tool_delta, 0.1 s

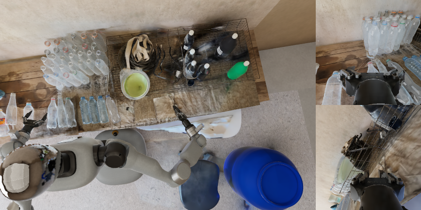R 117 1362 190, -53 19 83, 46 89 8, 29. L -800 1269 145, 12 56 82, 99 1 -15, 102. Camera 1415, 0 99 15, 100 0 0

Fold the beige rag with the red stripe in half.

R503499483500500500501
